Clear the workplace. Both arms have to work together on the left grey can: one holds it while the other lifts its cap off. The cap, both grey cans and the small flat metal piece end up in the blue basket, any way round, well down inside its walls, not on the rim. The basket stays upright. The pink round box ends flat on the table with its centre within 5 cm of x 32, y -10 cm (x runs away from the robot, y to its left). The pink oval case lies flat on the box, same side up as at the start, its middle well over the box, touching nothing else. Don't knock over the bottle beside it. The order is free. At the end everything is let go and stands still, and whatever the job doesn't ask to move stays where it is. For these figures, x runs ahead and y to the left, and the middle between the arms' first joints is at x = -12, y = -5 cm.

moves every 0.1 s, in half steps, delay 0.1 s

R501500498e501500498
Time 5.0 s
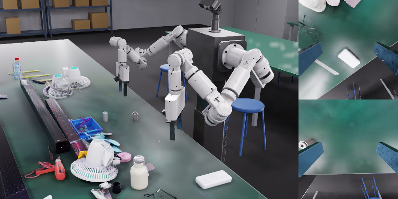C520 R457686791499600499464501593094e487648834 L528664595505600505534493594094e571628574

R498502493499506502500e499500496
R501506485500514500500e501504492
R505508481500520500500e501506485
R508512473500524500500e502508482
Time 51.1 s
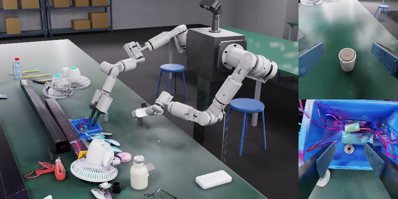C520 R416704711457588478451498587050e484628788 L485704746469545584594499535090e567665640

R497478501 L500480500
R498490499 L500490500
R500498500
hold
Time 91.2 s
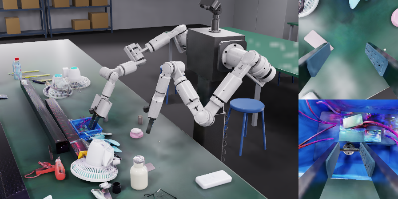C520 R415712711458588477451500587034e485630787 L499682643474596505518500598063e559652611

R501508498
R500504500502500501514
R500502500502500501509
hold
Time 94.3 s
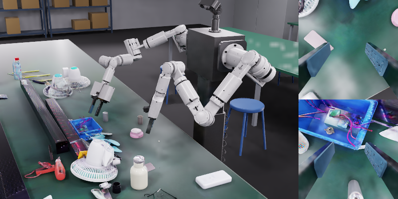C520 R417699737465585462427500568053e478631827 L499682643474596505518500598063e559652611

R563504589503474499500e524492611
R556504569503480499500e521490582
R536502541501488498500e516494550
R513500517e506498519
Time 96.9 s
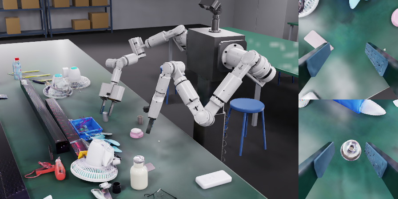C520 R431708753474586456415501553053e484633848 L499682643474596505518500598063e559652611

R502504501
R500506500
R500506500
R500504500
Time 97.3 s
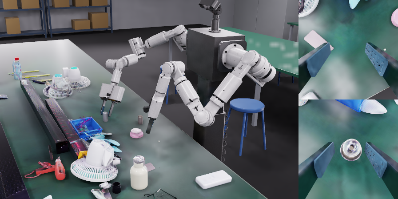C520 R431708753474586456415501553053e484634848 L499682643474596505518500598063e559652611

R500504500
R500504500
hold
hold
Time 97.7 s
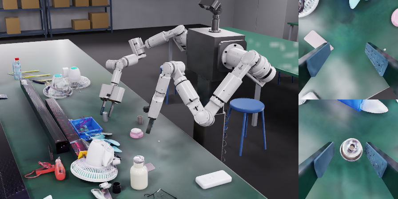C520 R431709753474586456415501553053e485634848 L499682643474596505518500598063e559652611

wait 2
R500502500500500500493
R500500500500500500493
R500500500500500500487
R500500500500500500487
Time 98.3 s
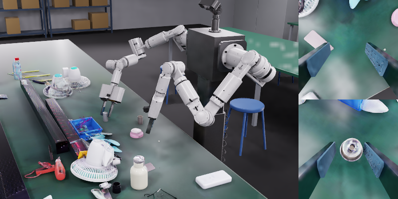C520 R431709753474586456415501553046e485634848 L499682643474596505518500598063e559652611

R500500500500500500487
R500500500500500500487
R500500500500500500487
R500500500500500500487
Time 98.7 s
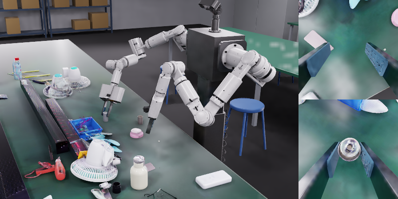C520 R431709753473586457415501553032e485634848 L499682643474596505518500598063e559652611

R500500500500500500493
R500500500500500500493
R502488501500500500493
R500476500
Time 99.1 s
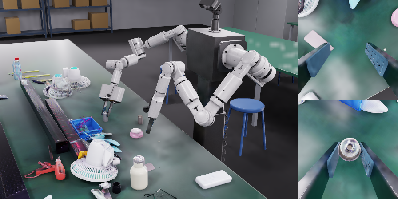C520 R431709753474586457415500553032e484634848 L499682643474596505518500598063e559652611

R500472500
R500480500
R500480500
R500474500
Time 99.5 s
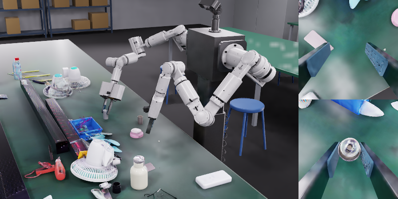C520 R431705753474586457415500553032e484632849 L499682643474596505518500598063e559652611

R498470499
R498472499
R498476499
R500474500
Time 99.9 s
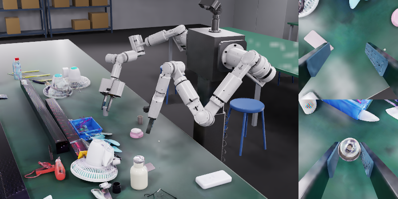C520 R431699753473586457415500553032e483629849 L499682643474596505518500598063e559652611

R499472502
R498470499
R500470500
R500470500
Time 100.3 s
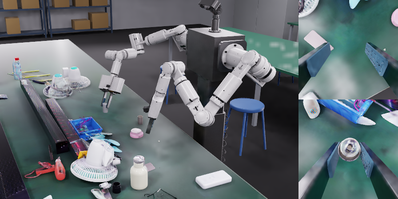C520 R431694753473586457415500553032e482627849 L499682643474596505518500598063e559652611

R500478500
R498490499
hold
hold
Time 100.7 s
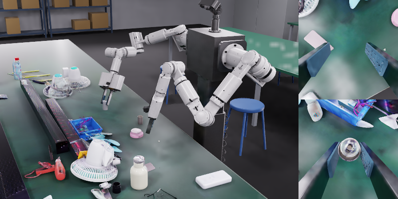C520 R431690753473586457415500553032e481625849 L499682643474596505518500598063e559652611

hold
R492500493500504500490e497502490
R470504472500514500490e488506462
R446506444498524499490e480508427
R433506420497530501490e476508396
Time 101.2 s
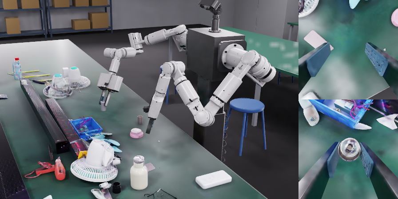C520 R427691750471586459419501559032e480626843 L499682643474596505518500598063e559652611

R434506406500536500490e480504374
R446506402500538500490e487498361
R462504405500534500490e497492367
R479502418502530501490e507490381
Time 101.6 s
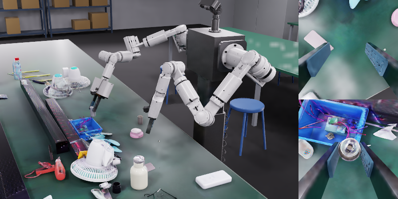C520 R413693729460586470441501581032e477626817 L499682643474596505518500598063e559652611

R492500435501524503490e511488406
R497500461501512503490e508492443
R498500487e504496478
hold
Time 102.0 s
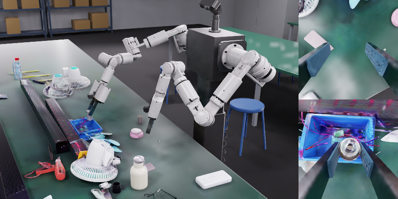C520 R412693720456586475451500587032e478625802 L499682643474596505518500598063e559652611

hold
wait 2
R498512499
R497524501
R497528501
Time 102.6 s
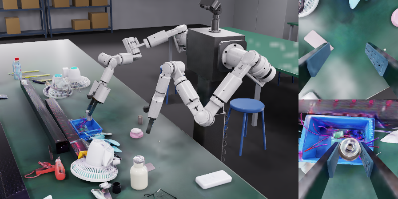C520 R411694721455586475451500587032e478625802 L499682643474596505518500598063e559652611

R499528502
R500522500
R500522500
R500526500
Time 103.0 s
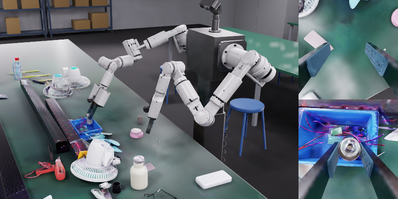C520 R411700721455586475451500587032e479628801 L499682643474596505518500598063e559652611

R500528500
R500528500
R500522500
R501518498
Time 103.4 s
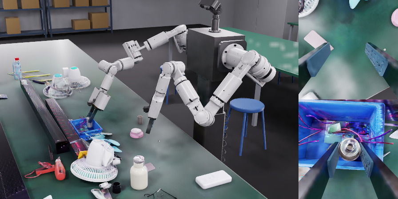C520 R411705721455586475451500587032e480630800 L499682643474596505518500598063e559652611

R501516498
R500512500
R500508500
R501504498501500498514
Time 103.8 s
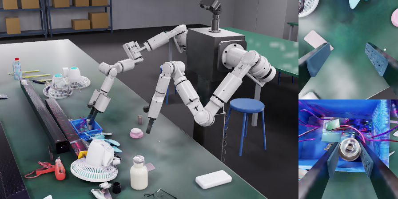C520 R411708721455586475451500587032e481631800 L499682643474596505518500598063e559652611

R500502500501500498509
hold
hold
hold
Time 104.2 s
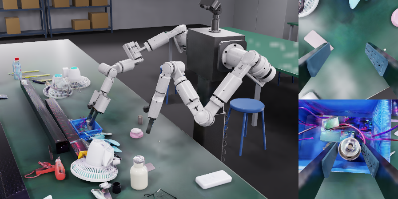C520 R411708721456586476451499587041e481631799 L499682643474596505518500598063e559652611

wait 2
R500488500
R500476500
R500478500
R500478500500500500513
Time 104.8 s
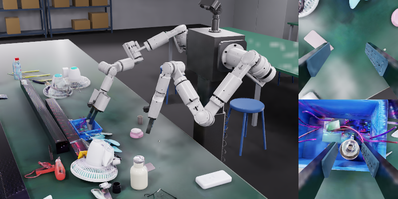C520 R411706721456586476451499587041e480630800 L499682643474596505518500598063e559652611

R500474500500500500513
R500472500500500500506
R498478499
R498490499
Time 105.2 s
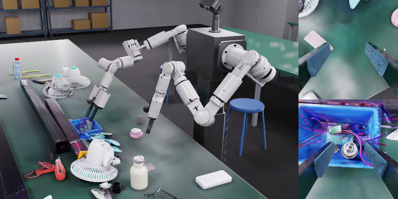C520 R411701721456586476451499587053e479628800 L499682643474596505518500598063e559652611

hold
hold
hold
R502498501499498502500e500502506
R507492498499490504500e495502519
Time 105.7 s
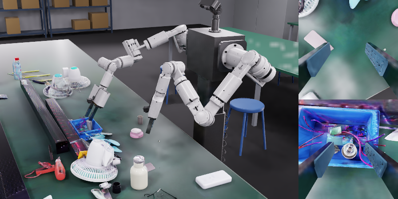C520 R411700721456586475450499587053e479627801 L499682643474596505518500598063e559652611

R515486499500480506500e491500535
R528482500502470507500e490500552
R544484503502460507500e489498564
R565488509501454509500e490498579
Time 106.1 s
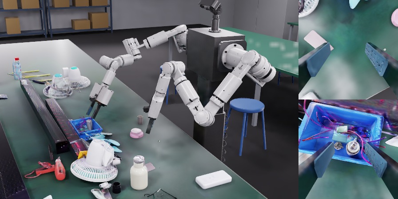C520 R417696720458584466433496574053e477627811 L499682643474596505518500598063e559652611

R587494519502450507500e493496589
R613502528503446503500e499492591
R633508538504444501500e502490592
R648514550505446498500e508488590
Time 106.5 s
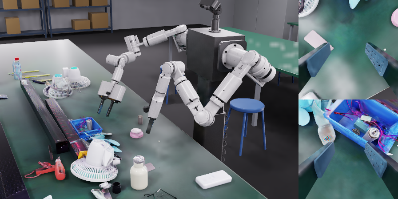C520 R436695724469583454412492546053e477626827 L499682643474596505518500598063e559652611

R656516557504450495500e512486585
R656512561503452492500e514486579
R648508562503458491500e515486569
R627506555503468491500e516488555
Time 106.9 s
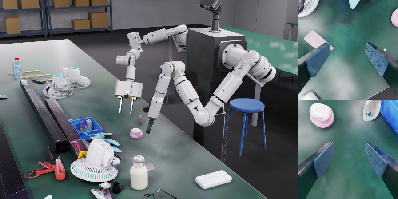C520 R468698735491586449401495510053e479623844 L499682643474596505518500598063e559652611

R598502542501476492500e513490541
R558500528499486496500e509492527
R521500512e504496512
R508500503
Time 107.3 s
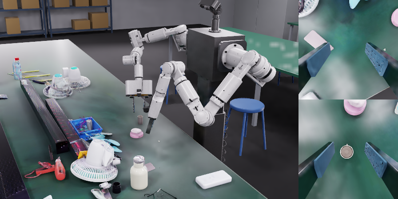C520 R485698743502586449400500496053e481621851 L499682643474596505518500598063e559652611

hold
hold
hold
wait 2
R502510501
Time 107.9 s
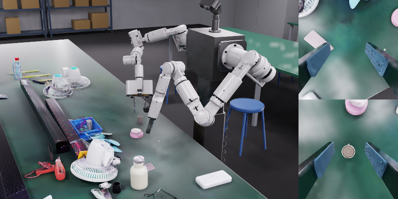C520 R486698743503586449400500495053e481622851 L499682643474596505518500598063e559652611

R502518501
R502520501
R502518501
R502518501
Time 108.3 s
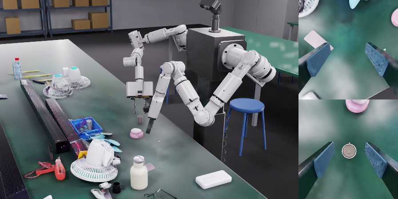C520 R486701743503586449400500495053e481623851 L499682643474596505518500598063e559652611

R502516501e497492497
R500512500e495488496
R500508500
R502510501
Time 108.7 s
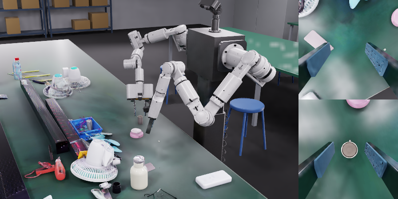C520 R486705743502586449400500495053e481622851 L499682643474596505518500598063e559652611

R501510498
R500510500
R502508501
R502508501
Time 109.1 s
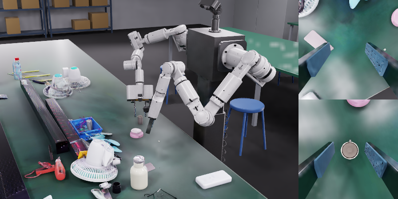C520 R486706743503586449400500495053e481623851 L499682643474596505518500598063e559652611

R502506501e495488496
R500506500e493486495
R498504499
R501504498
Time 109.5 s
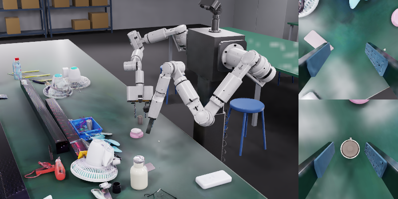C520 R486708743502586449400500495053e481622850 L499682643474596505518500598063e559652611

R500504500
R500504500
R500504500
R502504501
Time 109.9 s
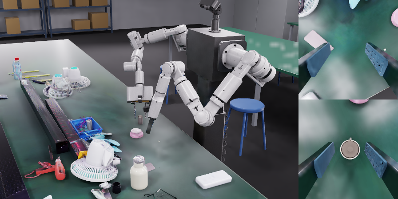C520 R486709743503586449400500495053e481622850 L499682643474596505518500598063e559652611

R503506499
R500506500e495490496
R500504500e493488495
R500502500
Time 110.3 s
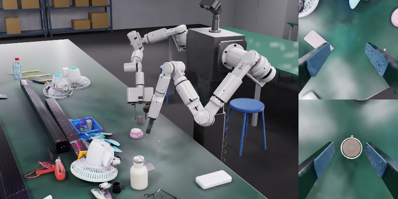C520 R487710743503586449400500494053e481622850 L499682643474596505518500598063e559652611

R501504498
R500502500
hold
hold
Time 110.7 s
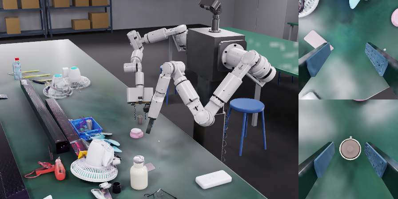C520 R486710743502586449400500495053e480621849 L499682643474596505518500598063e559652611

hold
R500500500500500500493
R500500500500500500493
R500500500500500500487
R500500500500500500487
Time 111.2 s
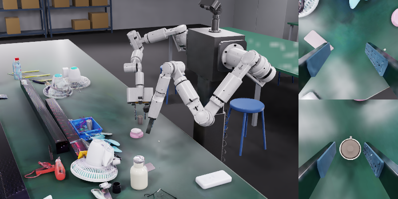C520 R486710743502586449400500495046e480621849 L499682643474596505518500598063e559652611

R500500500500500500487
R500500500500500500487
R500500500500500500487
R500500500500500500487
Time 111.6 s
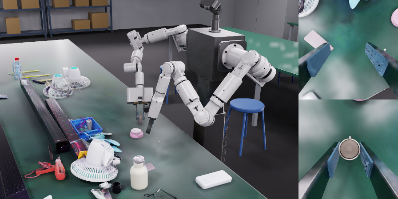C520 R486710743502586449400500495031e480621849 L499682643474596505518500598063e559652611

R500500500500500500493
R500500500500500500493
R500488500500500500493
R500476500
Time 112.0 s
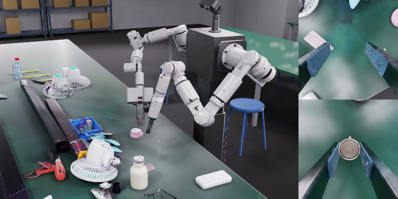C520 R486710743503586450400500495031e480621850 L499682643474596505518500598063e559652611

R500472500
R500470500
R500482500
R498482499
